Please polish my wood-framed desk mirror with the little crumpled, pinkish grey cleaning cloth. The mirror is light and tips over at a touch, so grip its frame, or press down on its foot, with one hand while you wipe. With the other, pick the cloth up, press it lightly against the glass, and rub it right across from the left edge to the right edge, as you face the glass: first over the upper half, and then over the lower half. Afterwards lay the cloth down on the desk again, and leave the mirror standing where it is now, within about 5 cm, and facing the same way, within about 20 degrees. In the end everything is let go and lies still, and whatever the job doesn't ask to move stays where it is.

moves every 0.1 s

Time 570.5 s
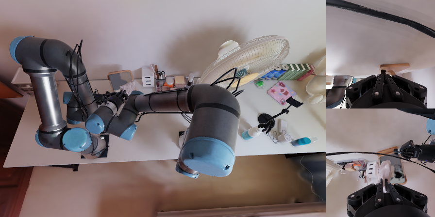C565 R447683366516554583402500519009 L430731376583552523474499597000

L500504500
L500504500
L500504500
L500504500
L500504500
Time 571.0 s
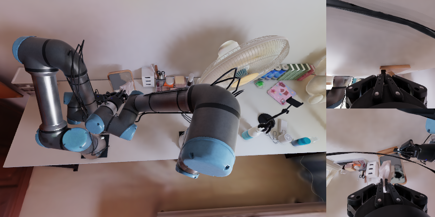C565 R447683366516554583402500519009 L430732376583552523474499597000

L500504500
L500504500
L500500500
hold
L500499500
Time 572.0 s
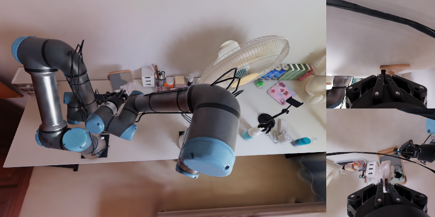C565 R447683366516554583402500519009 L430731376583552523474499597000

hold
hold
hold
hold
hold
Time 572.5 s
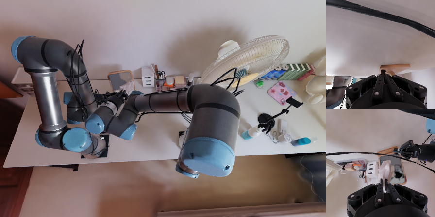C565 R447683366516554583402500519009 L430731376583552523474499597000

hold
hold
hold
hold
hold
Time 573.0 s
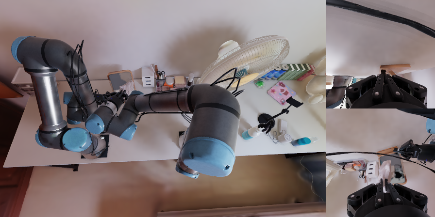C565 R447683366516554583402500519009 L430731376582552523474500597000

hold
hold
hold
hold
hold
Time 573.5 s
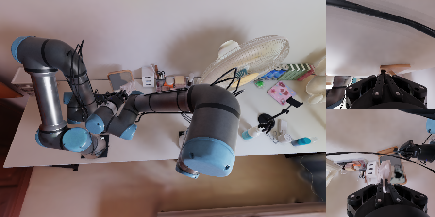C565 R447683366516554583402500519009 L430731376582552523474500597000

hold
hold
hold
hold
hold
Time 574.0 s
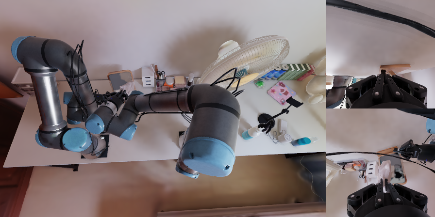C565 R447683366516554583402500519009 L430731376583552523474499597000

hold
hold
hold
hold
hold
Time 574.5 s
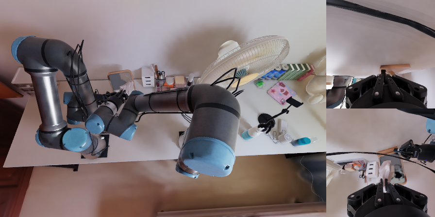C565 R447683366516554583402500519009 L430731376583552523474499597000

hold
hold
hold
hold
hold
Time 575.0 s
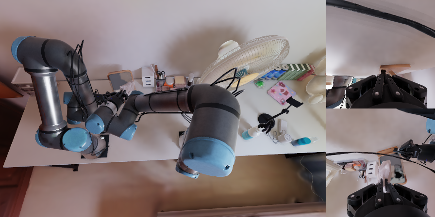C565 R447683366516554583402500519009 L430731376582552523474500597000

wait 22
L500501500
hold
L500502500
L500502501
L500502501
hold
hold
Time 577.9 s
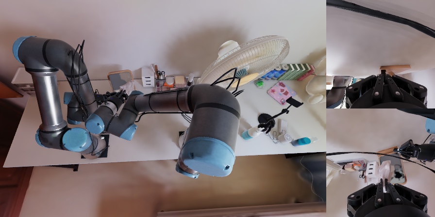C565 R447683366516554583402500519009 L430732376583552523474500597000

hold
hold
hold
hold
hold
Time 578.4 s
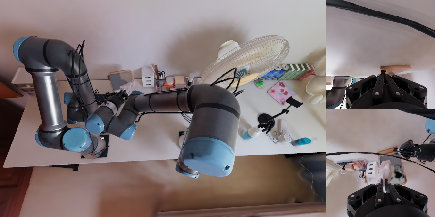C565 R447683366516554583402500519009 L430732376583552523474499597000

hold
hold
hold
hold
hold
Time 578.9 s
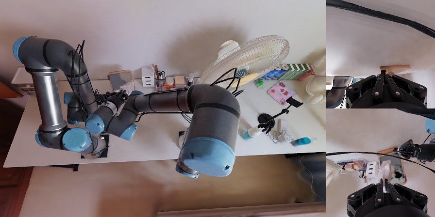C565 R447683366516554583402500519009 L430732376583552523474499597000

hold
hold
hold
hold
hold
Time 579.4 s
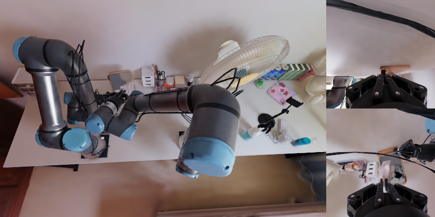C565 R447683366516554583402500519009 L430732376583552523474499597000

hold
hold
hold
hold
hold
